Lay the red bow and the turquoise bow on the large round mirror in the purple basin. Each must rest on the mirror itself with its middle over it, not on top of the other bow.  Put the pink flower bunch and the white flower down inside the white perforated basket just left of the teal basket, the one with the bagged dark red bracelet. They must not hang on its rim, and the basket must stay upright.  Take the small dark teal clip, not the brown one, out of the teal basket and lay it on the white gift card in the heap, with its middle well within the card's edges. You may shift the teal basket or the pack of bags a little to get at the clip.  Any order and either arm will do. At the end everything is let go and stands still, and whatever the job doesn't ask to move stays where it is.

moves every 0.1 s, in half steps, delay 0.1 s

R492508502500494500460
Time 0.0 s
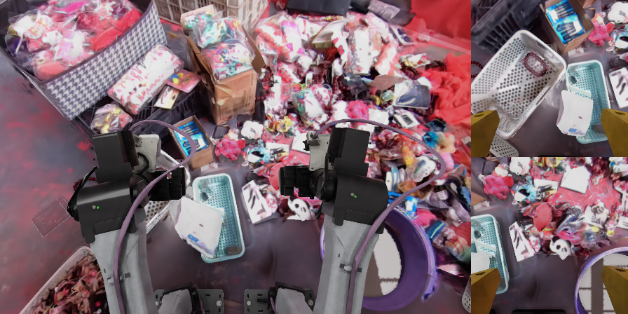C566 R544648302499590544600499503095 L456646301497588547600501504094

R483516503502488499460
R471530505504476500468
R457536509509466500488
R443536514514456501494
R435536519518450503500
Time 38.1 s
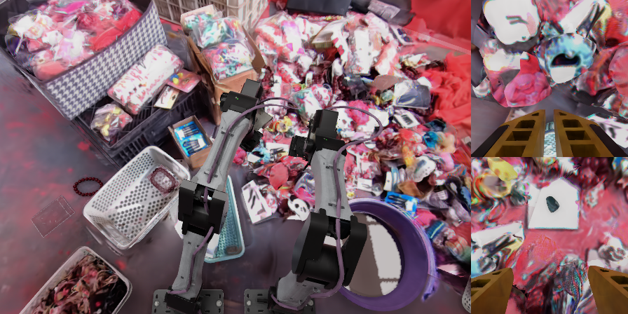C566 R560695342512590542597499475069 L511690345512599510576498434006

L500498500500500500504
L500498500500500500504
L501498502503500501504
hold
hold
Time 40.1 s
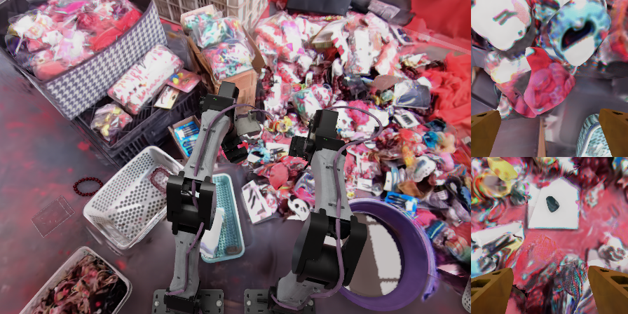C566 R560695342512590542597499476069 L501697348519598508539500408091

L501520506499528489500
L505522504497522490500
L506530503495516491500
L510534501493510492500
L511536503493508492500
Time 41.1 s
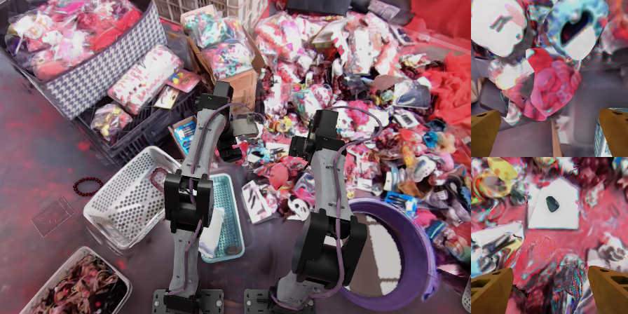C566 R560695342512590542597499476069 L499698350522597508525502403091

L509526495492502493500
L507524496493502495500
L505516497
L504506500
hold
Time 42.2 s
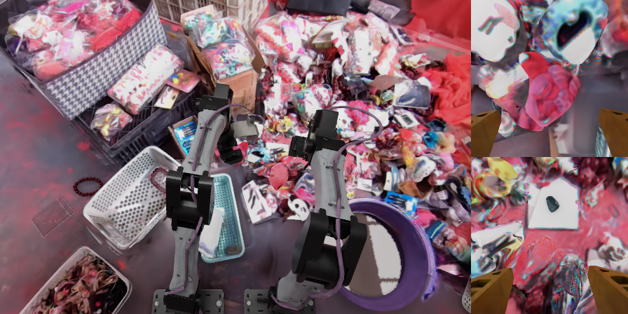C566 R560695342512590542597499476069 L500702349526597504523498403091

L513550499498520501500
L515542498500518500500
L514540497500512500500
L514536497500508500500
L517534497
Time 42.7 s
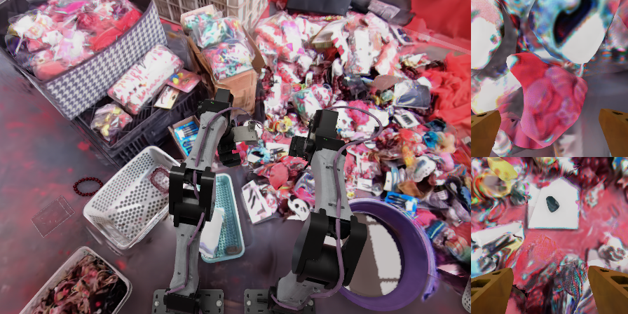C566 R560695342512590542597499476069 L501710349525597501516497401091

L519532496
L517530497
L514524497
L514522497
L513522495
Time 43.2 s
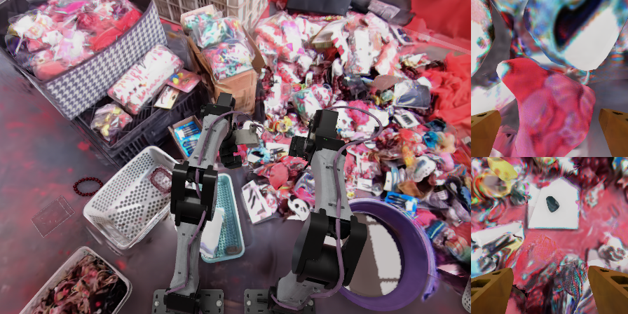C566 R560695342512590542597499476069 L502714350525597501514498401091

L515524494
L512522493
L512518493
L509512492
L509508492
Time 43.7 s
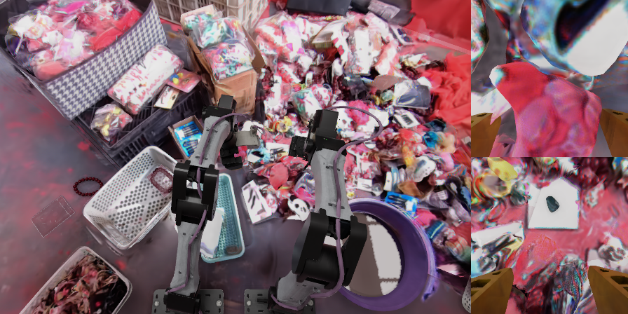C566 R560695342512590542597499476069 L503717350525597502514498401091

L509508492
L509508492
L508506493
L504506495
L501504497
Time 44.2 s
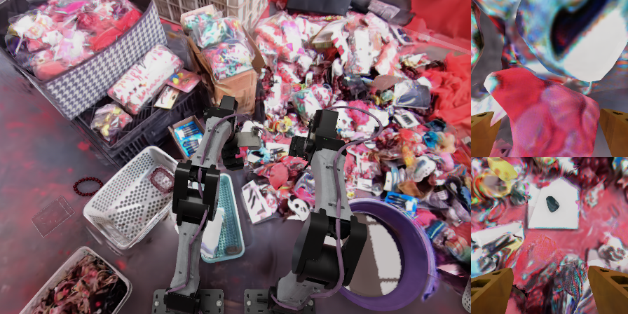C566 R560695342512590542597499476069 L504717349525597501513498401091

hold
hold
hold
hold
L500500500501500502494
L500500500500500500494
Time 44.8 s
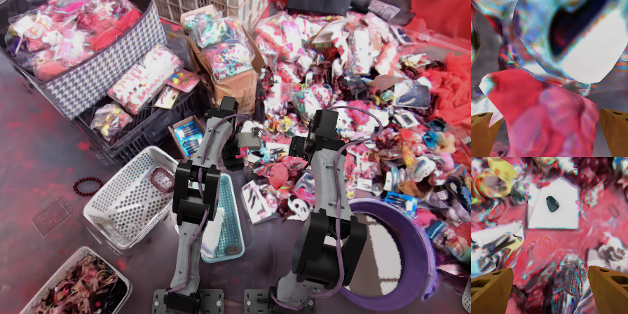C566 R560695342512590542597499476069 L504718349525597501513497401090

L499500498500500500488
L500498500501500502488
L498498501501500502488
L498498501500500500488
L498498501500500500488
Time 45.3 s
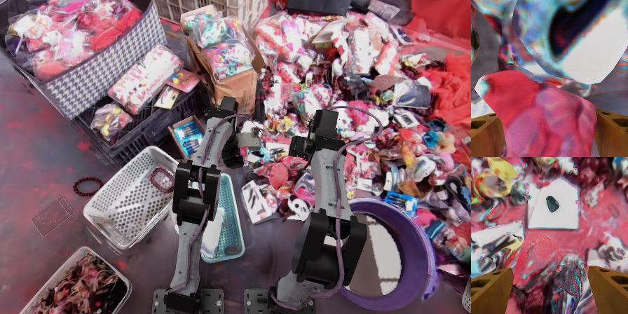C566 R560695342512590542597499476069 L504718349525597501513497401072

L498498501500500500488
L498498501500500500494
L498498501500500500494
R496500498 L501478497500500500494
R495500496 L503460494500500500504
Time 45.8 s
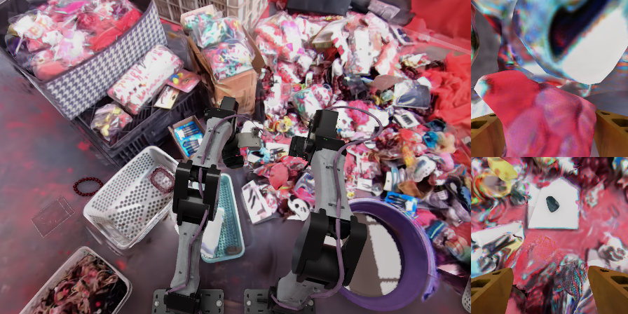C566 R560695342512590542597499476069 L504718349525597501513497401072

R493498492 L506430490500494500500
R491498489 L508404491503486501500
R493498488 L509400495506486499500
R491500484 L510382494509478500500
R489502481498504501500 L508368493511470499500
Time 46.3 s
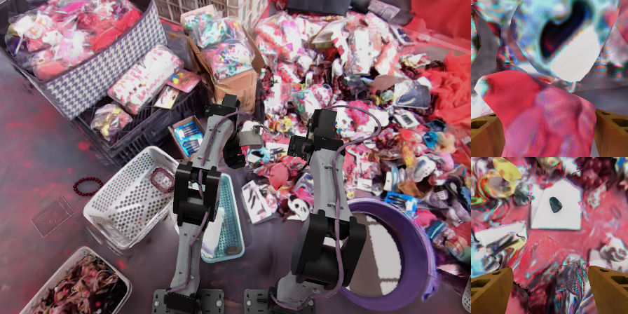C566 R559694342512590543597499477069 L505713347525597498518493402072

R491506480 L506368494512466500500
R488504479497504502500 L501366490510462501500
R489504476497506502500 L494368485510460501500
R489504476496506500500 L490378483508460502500
R488504475496506500500 L477382472508460502500
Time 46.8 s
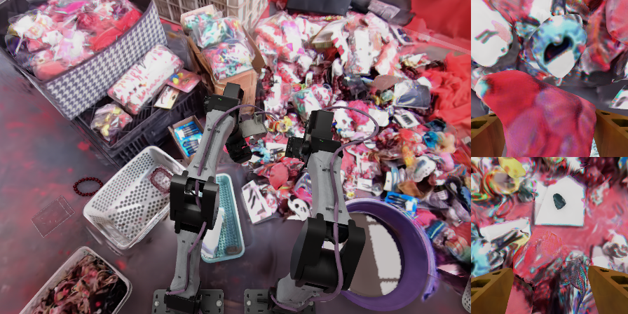C566 R556693340511590542597499477069 L506694344525597504540494409072

R487506473496506500500 L468382468508458502500
R489508472497506502500 L461392465508460502500
R487506473497506502500 L447408456508460502500
R487506473497506502500 L431426452506458503500
R485506474496506500500 L426440455506460503500
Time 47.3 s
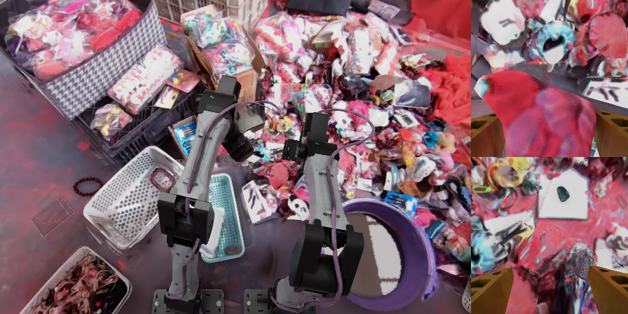C566 R554693338511590542597498477069 L501679337523597509559493420072

R483506470496506500500 L420446461509458504500
R482506469494508501500 L420454461511458503500
R485508469494508501500 L425462462511462503500
R485508469496508500500 L421462467514460504500
R485510465496508500500 L420464470514460504500
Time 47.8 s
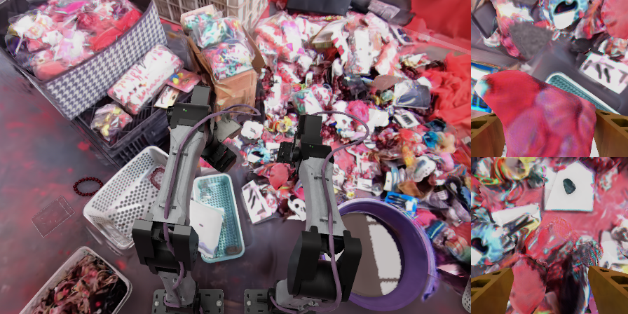C566 R550692335512591541597498476069 L488676327520597511576492435072

R486510467496508500500 L423466470515462505500
R485508469496508500500 L420468470515462505500
R486510471496508500500 L418468469515460505500
R486512471494508501500 L421470471515464505500
R485512469494506501500 L417470471513462506500
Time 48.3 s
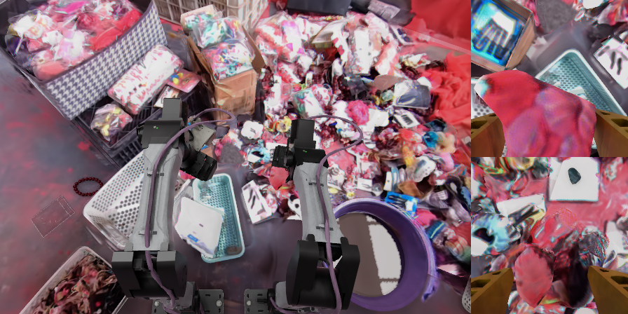C566 R546692332512591540597498475069 L474674320516597516589493455072

R487512468496508500500 L418472469513462506500
R488512470496508500500 L420474470511464507500
R488512470496508500500 L418474466511464507500
R490512474496508500500 L416472465511462507500
R491514473496506500500 L419474468508464507500
